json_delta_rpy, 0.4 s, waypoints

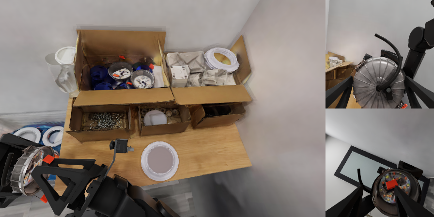R 297 11 200, 49 83 28, 41 6 -91, 49. L 307 62 175, -14 -89 43, -98 18 7, 81. Camera 237 -144 503, 47 -19 -86, -14 -98 14

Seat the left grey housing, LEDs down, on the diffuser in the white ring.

{"right": {"position": {"x": 8.2, "y": -3.2, "z": 9.5}, "rotation": {"roll": 0.4, "pitch": 0.1, "yaw": 0.2}, "grip": 0.50}, "left": {"position": {"x": 0.0, "y": 0.0, "z": 0.1}, "grip": 0.41}}
